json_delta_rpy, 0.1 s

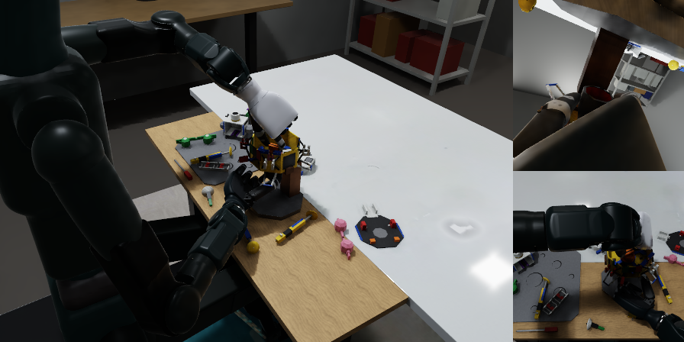R 465 -51 94, 99 16 0, -15 92 -36, 42, tips -28 50 215, -21 106 209, -28 67 143, -46 80 131, -69 90 130. L 470 -50 179, 25 10 -96, 44 -90 2, 27, tips 7 70 218, 1 117 214, 16 74 153, 34 84 140, 58 94 142. Camera -34 -789 747, 42 69 -58, 85 -52 -1

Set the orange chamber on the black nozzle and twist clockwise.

{"right": {"grip": 0.00}, "left": {"rotation": {"roll": 0.0, "pitch": 0.0, "yaw": -4.1}, "grip": 0.00}}
